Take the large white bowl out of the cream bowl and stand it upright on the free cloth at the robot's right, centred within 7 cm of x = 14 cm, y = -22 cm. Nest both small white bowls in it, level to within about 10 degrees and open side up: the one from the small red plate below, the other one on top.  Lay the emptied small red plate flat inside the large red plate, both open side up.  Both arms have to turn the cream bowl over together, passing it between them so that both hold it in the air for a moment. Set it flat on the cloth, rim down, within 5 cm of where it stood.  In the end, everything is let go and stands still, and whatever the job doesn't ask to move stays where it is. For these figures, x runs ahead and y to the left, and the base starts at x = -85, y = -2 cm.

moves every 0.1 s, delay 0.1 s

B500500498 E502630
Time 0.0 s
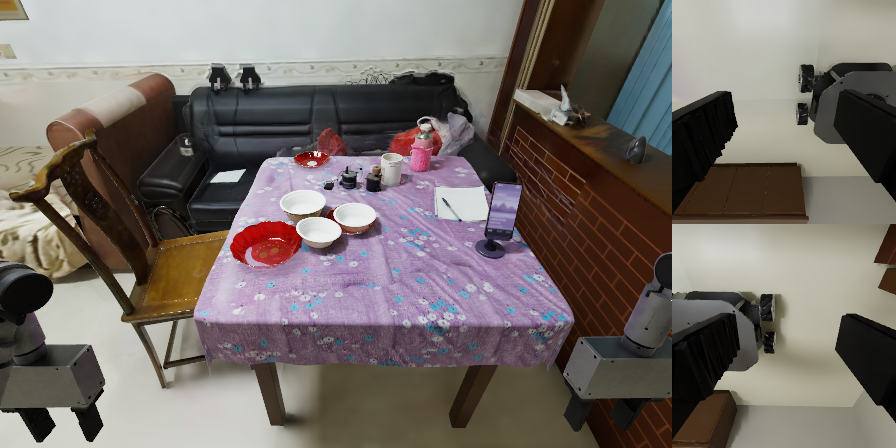C535 R610647312498598481600502501072e618621275 L388646309499598478600501501072e385622276 E500542

E502630
E501587
E500525
hold
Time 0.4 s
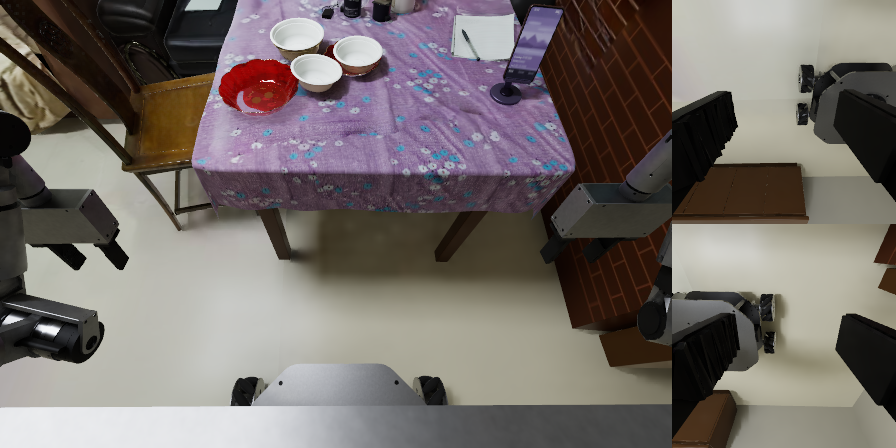C561 R611644311498598481600502502072e619618275 L388644306499598478600501502072e386619273 E500562

hold
R495499509503497502500e498499504
R482495533510488507500e494497513
R464487561518477514500e490493525
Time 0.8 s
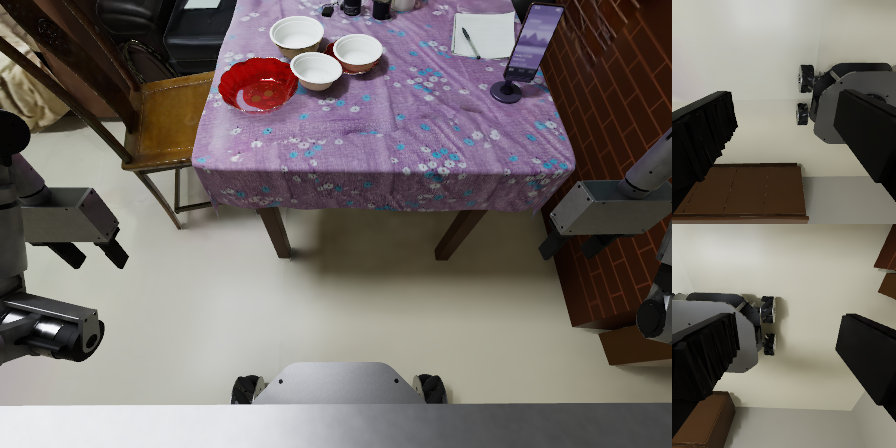C561 R608644317495599488599506510072e617617278 L389644306499598478600501502072e386619273 E500562

R445474582526469519500e486489534
R430457591532466521500e483485538
R422438589535466521500e481481540
R422423579536469521500e481479538
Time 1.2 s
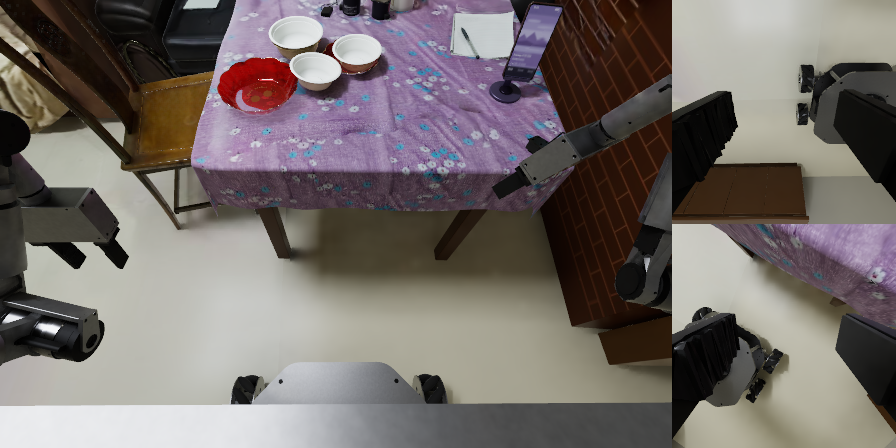C561 R583630349467593517581518556072e612613289 L388644306499598478600501502072e386619273 E500562

R432419562533475519500e484480532
R449430542526483515500e488483524
R470455523516490509500e492489514
R489483508506496503500e497496506
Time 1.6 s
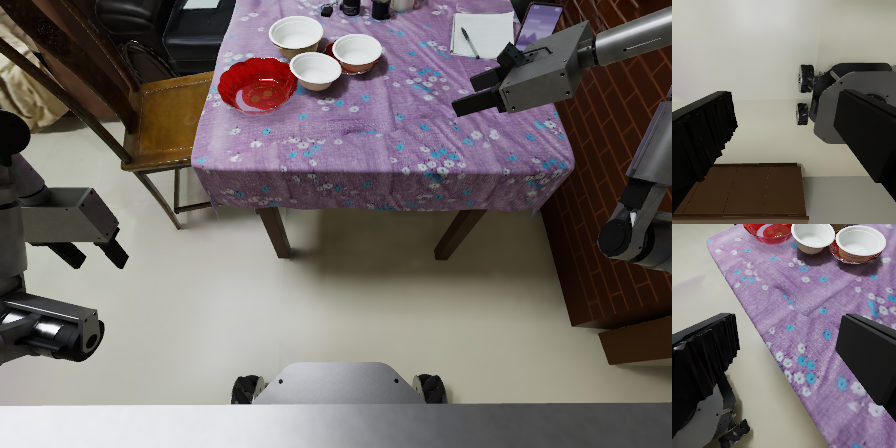C561 R556598373435566538553503585072e606605301 L388644306499598478600501502072e386619273 E500562

R498497501
hold
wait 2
L502501503501501500500e501500500
L507503513505506500500e503500501
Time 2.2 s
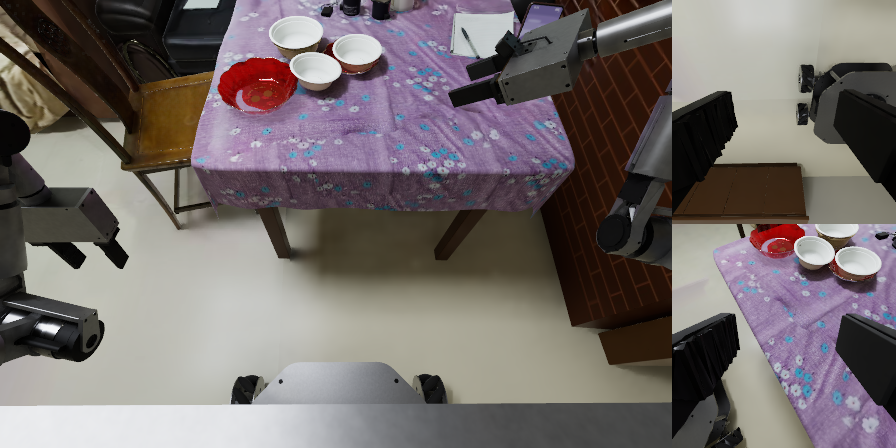C561 R555598373435566538552502585072e605604302 L389644306499598478600501502072e386619273 E500562

L515505526510512500500e506500502
L523505538514517500500e509500503
L530503548518522501500e511500504
L537498556521527503500e514500504
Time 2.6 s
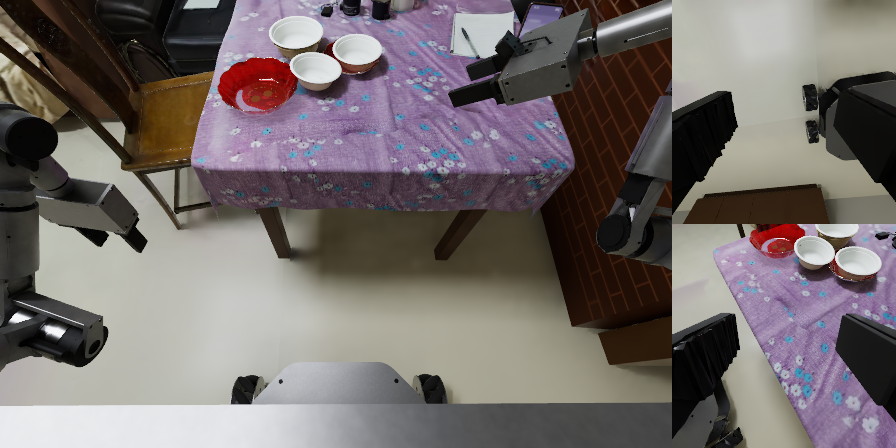C561 R555598373435566538552502585072e605604302 L397646323496600500597504477072e389619274 E500562

L545492560524531505500e516499504
L553484561526533507500e517499504
L559475558527535509500e517499504
L565466553528535511500e517499503
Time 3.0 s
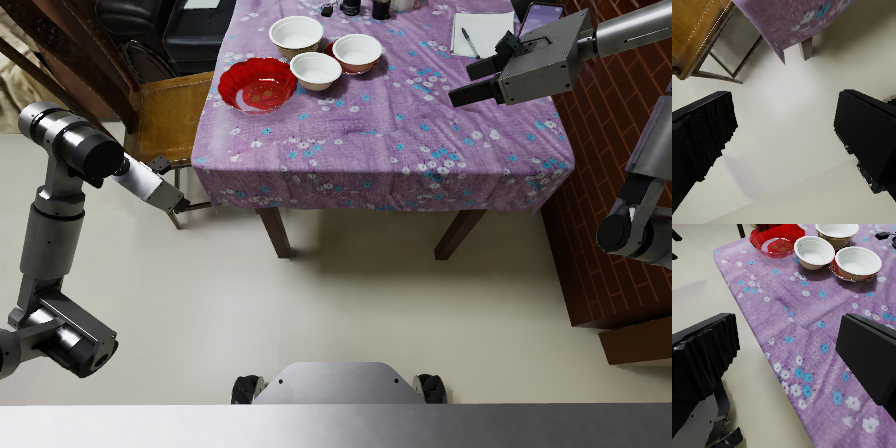C561 R555598373435566538552502585072e605604302 L415640346495593536578526443072e395619275 E500562

L568460544528534512500e517499502
L568457533527532512500e516499501
L563457522524527511500e514499501
L555462512520522510500e512499501
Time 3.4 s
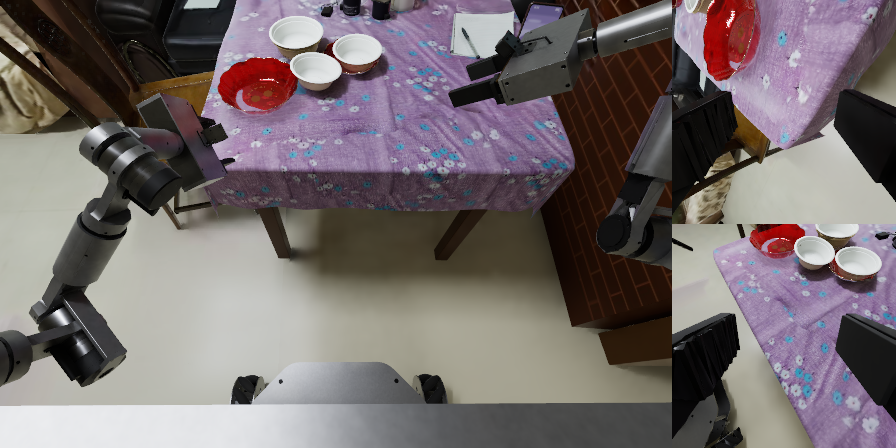C561 R555598373435566538552502585072e605604302 L446621366508568573533567434072e402619276 E500562

L542470506516516507500e509499500
L525482502509509504500e505500499
L509494500503503502500e502500500
hold
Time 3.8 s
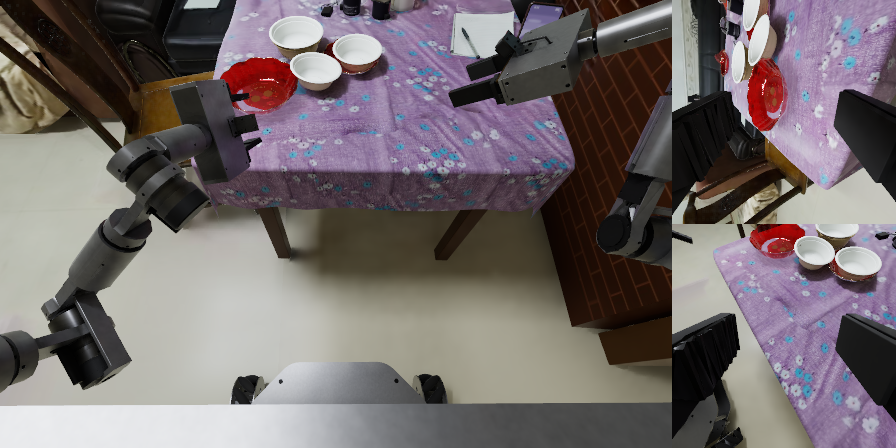C561 R555598373435566538552502585072e605604302 L458613368515557580518578441072e405618277 E500562

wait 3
B505500500
B510499500
B515498501
B518498501
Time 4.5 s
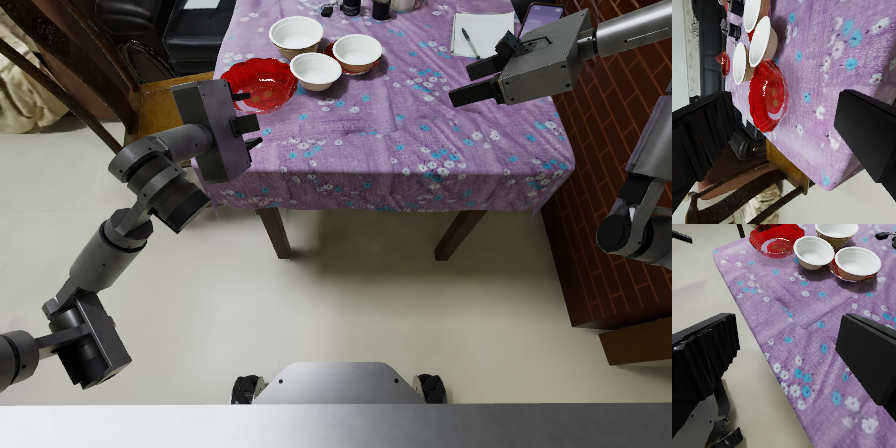C561 R555598374435566538552502585072e605604303 L458612368515557581518579441072e405618277 E500562

B518497501
B518497501
B518497501
B519497501
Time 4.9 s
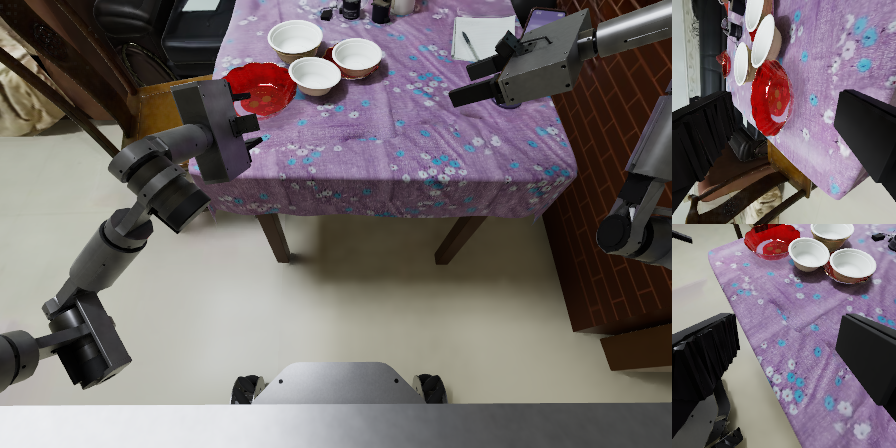C562 R556596374435566538553502585072e605602302 L459610368516557580517579441072e405616278 E500562

B519497501
B519497502
B519497502
B518497502
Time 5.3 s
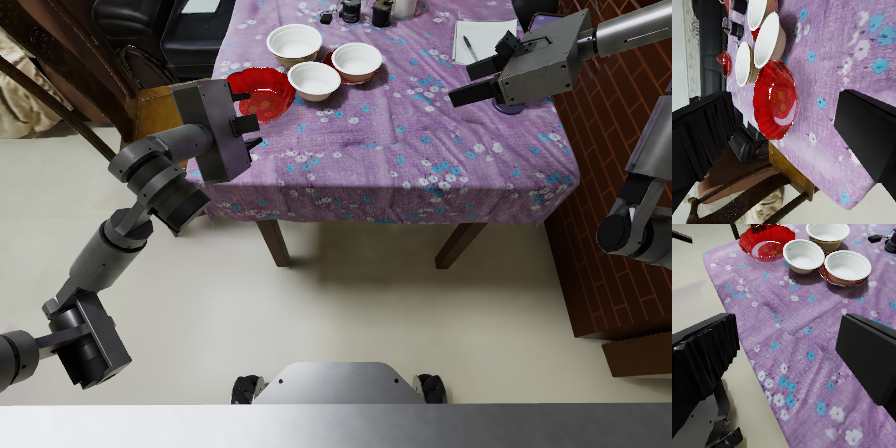C561 R554597374435566538553502585072e603603302 L457611369516557580517579441072e403617279 E500562

B518497501
B518496501
B519496502
B519496502
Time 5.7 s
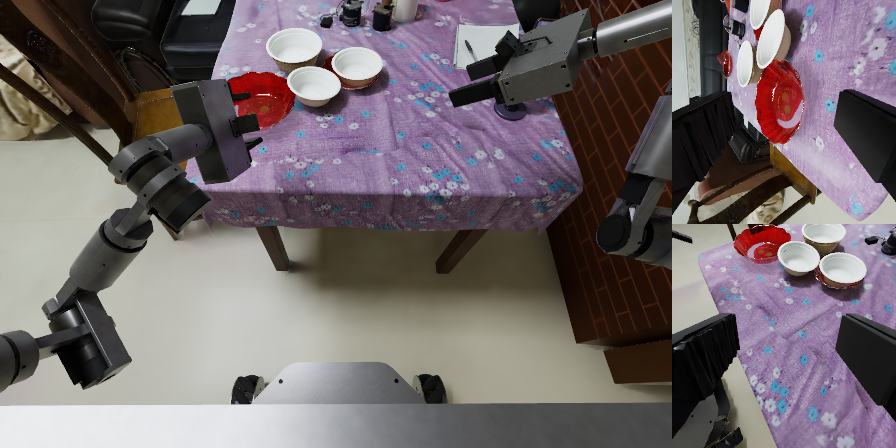C562 R555597370436566539553502585072e604603299 L458611366516557580517579441072e403617276 E500562

B519497502
B519497501
B519497501
B518497501
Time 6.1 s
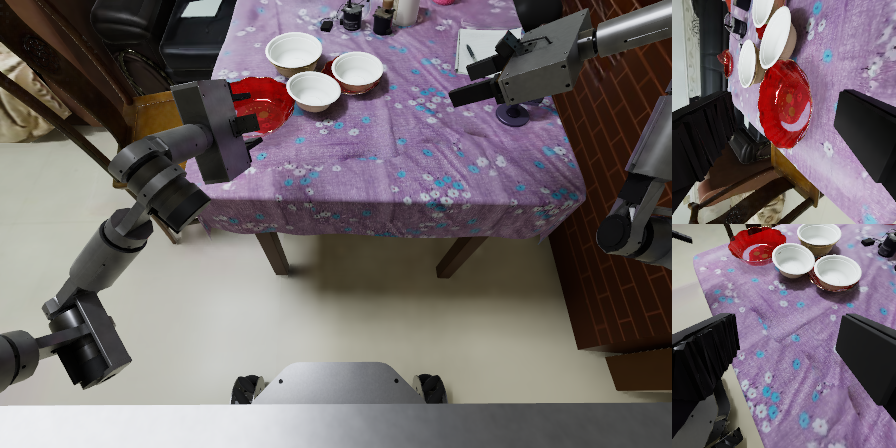C562 R557595372436566539553502585072e605601300 L459610368516557580517579441072e405615277 E500562

B518497502
B518497502
B519497502
B519497502
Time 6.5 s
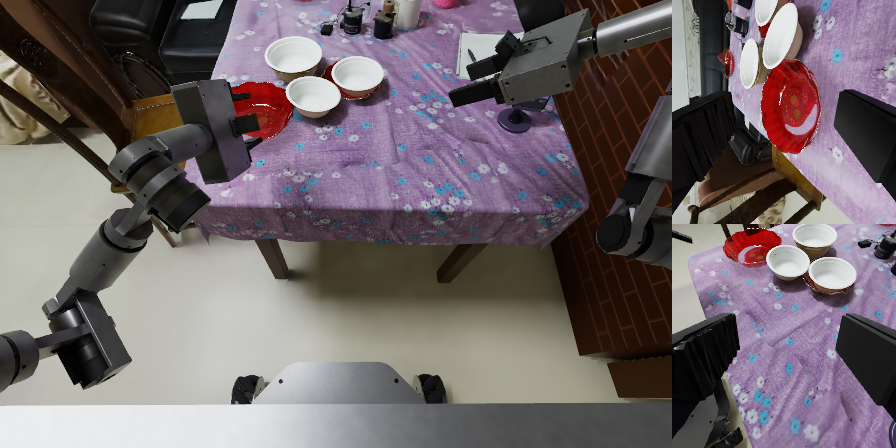C562 R556596378435566538553502585072e605602306 L459611372516557580517579441072e405616282 E500562

B519497501
B519497501
B518497501
B518497502
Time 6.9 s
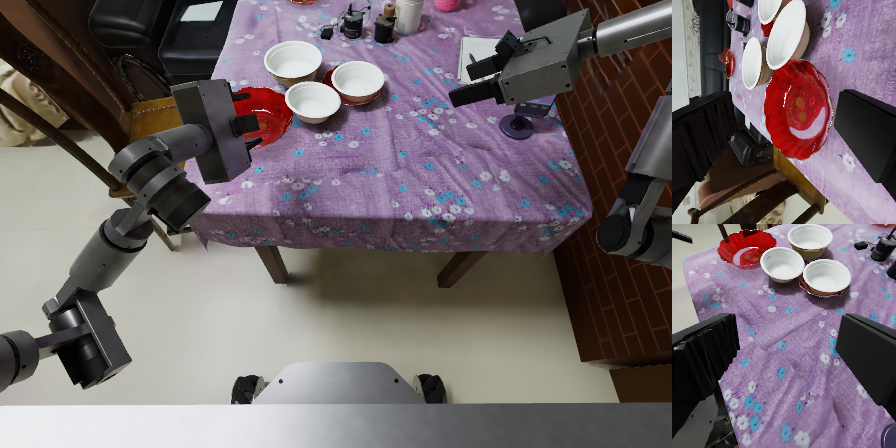C562 R558596371435566538552502585072e607603299 L460611365516557581517579441072e407617275 E500562

B518497502
B519496502
B519496501
B519496501
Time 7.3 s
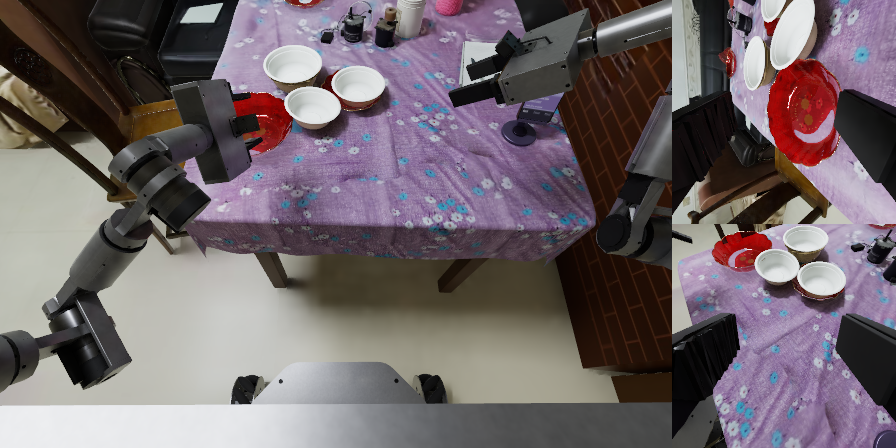C562 R555598374435566538553502585072e604604302 L458612369516557580517579441072e404618279 E500562

B519497501
B519497502
B518497502
B518497502
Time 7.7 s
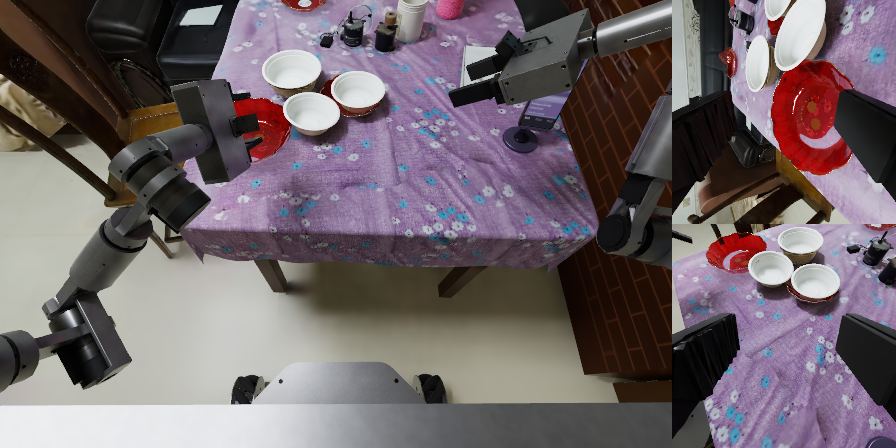C561 R557597375435566538552502585072e606603304 L460611369515557581518579441072e407617279 E500562

B518497502
B519497502
B519497501
B519497501
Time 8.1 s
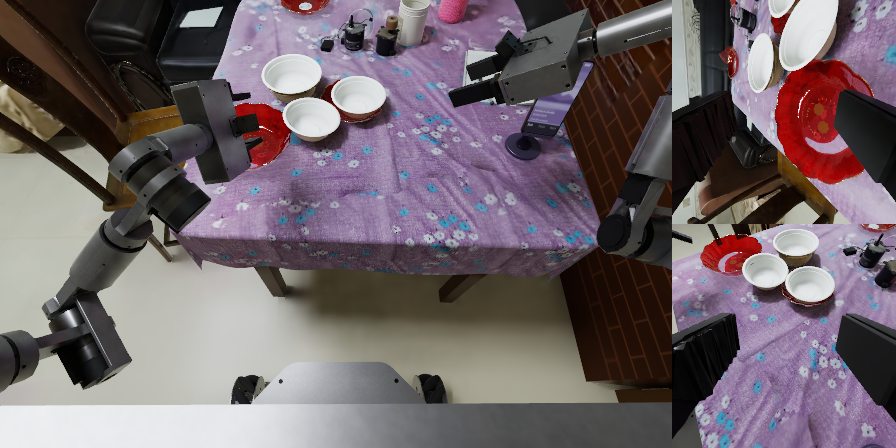C562 R555597374435566538553502585072e605603302 L458611369516557580517579441072e404617279 E500562

B519497501
B518497502
B518497502
B518496502
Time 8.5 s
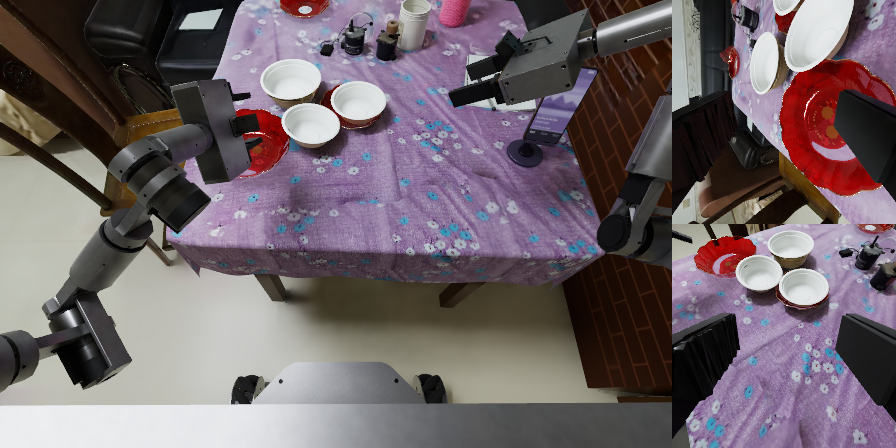C562 R557597373435566538553502585072e606603301 L459611368516557580517579441072e405617278 E500562

B519496501
B519496501
B519497502
B519497502
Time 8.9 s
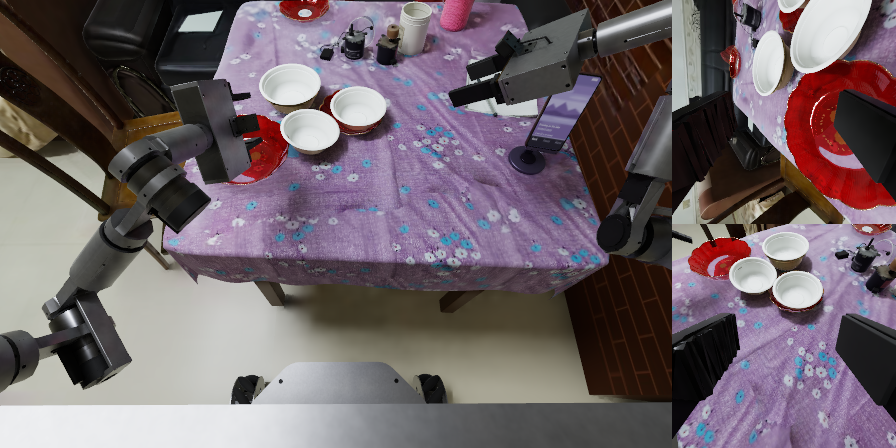C562 R556596374436566539553502585072e605603302 L459611369516557580517579441072e404617279 E500562

B518497502
B518497502
B518497501
B519497501
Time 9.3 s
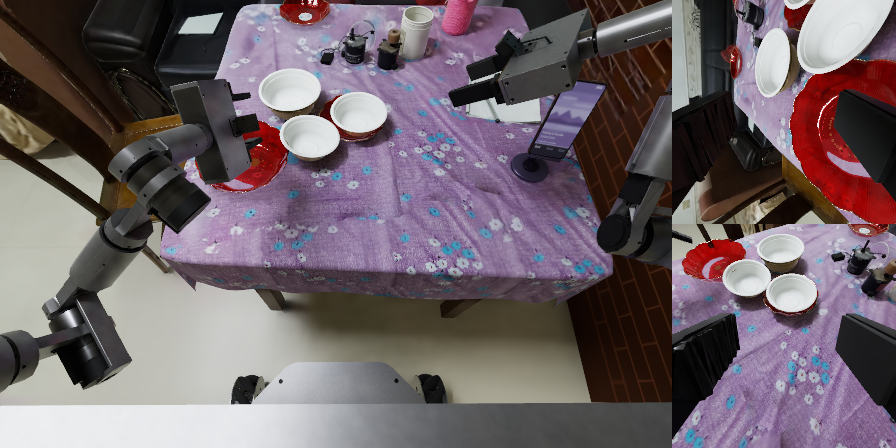C562 R554595374435566538553502585072e604602303 L457610369516557581517579441072e404616278 E500562

B519497501
B519497502
B519497502
B519497502
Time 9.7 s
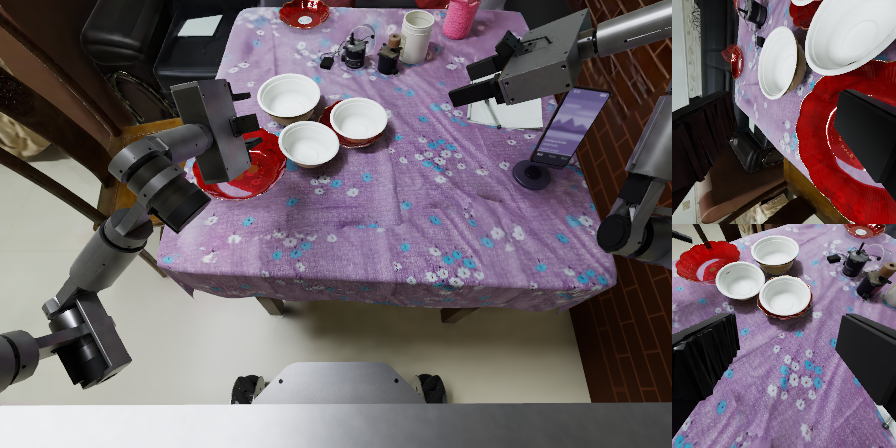C562 R558597370435566538553502585072e607603298 L460611365516557580517579441072e407617275 E500562

B518497501
B518496501
B518496501
B519496502
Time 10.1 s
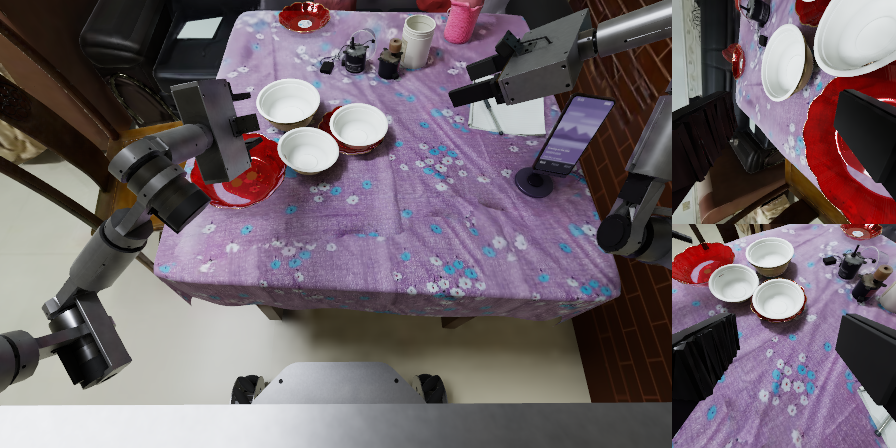C562 R556598371435566538552502585072e606604300 L459612365516557581517579441072e406618275 E500562

B519497502
B519497502
B519497502
B518497501
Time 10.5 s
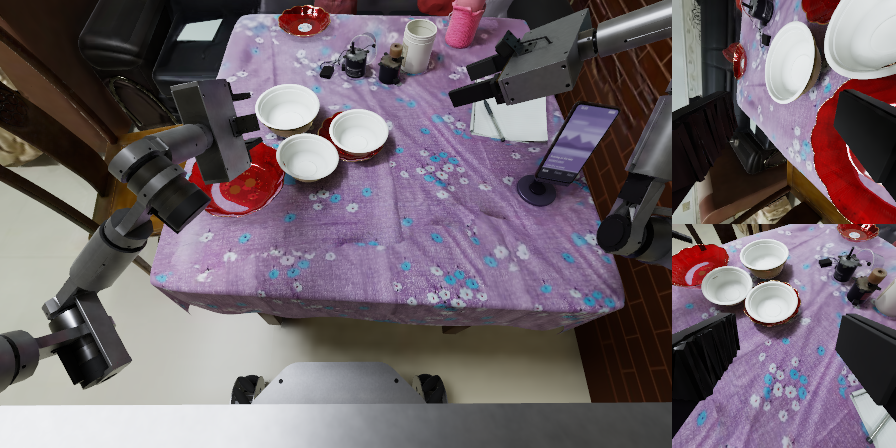C562 R553596372435566538552502585072e602603301 L456611366516557581517579441072e402617276 E500562

B518497501
B518497501
B519497502
B519497502
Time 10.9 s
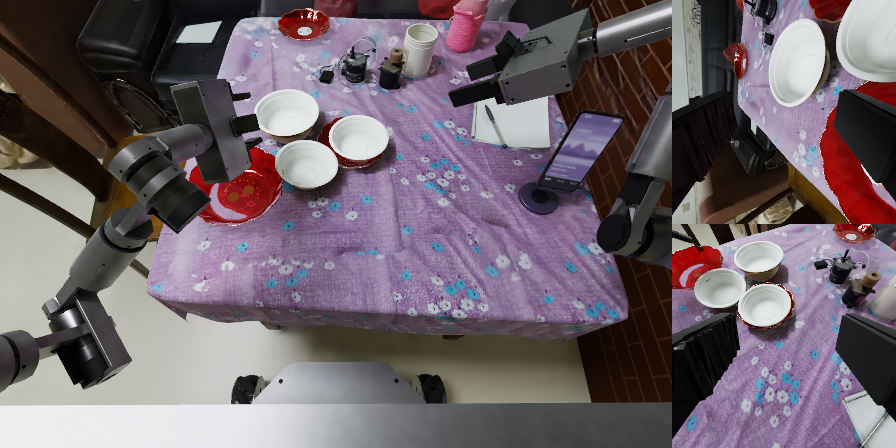C561 R554598374435566538552502585072e604604303 L457612369516557581517579441072e404618278 E500562

B519497502
B519497502
B518497501
B518496501
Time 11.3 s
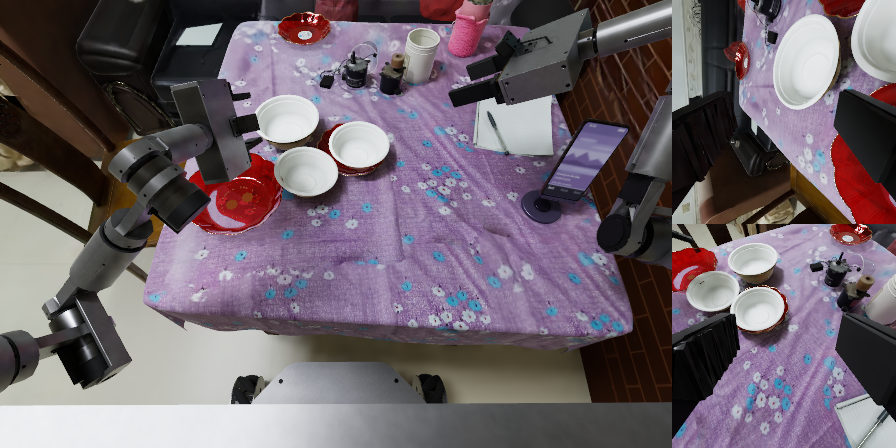C562 R553600372435566538553502585072e603606300 L456615366516557580517579441072e403620276 E500562

B518496502
B519496502
B519497502
B519497501
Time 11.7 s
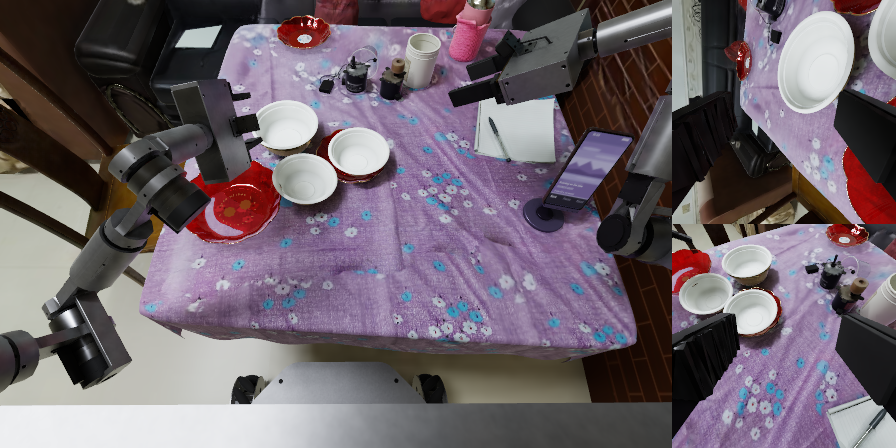C562 R558596368436566539553502585072e607603297 L461611364516557580517579441072e407617274 E500562

B519497501
B518497501
B513497501
B509498501
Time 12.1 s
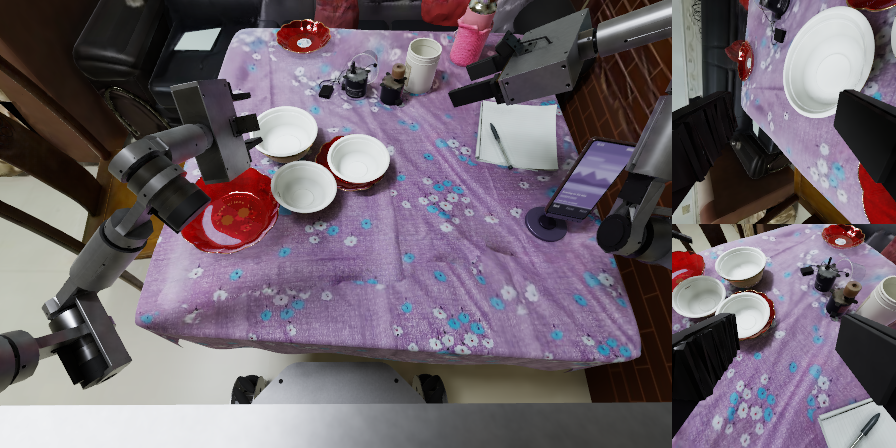C563 R553594371436566539553502585072e602600299 L456608367516557580517579441072e401614276 E500562

hold
hold
hold
hold
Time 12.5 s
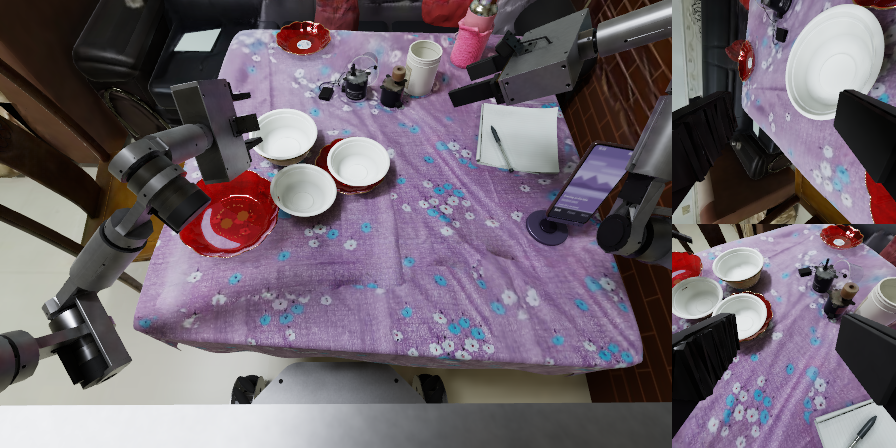C562 R555596371436566539553502585072e604602299 L458611366516557580517579441072e402617276 E500562

hold
L506512498502507507500e490501497
L518536492505519520500e473502493
L518546488504520522500e471502492
L507527492501510511500e485501495
L500506498500502503500
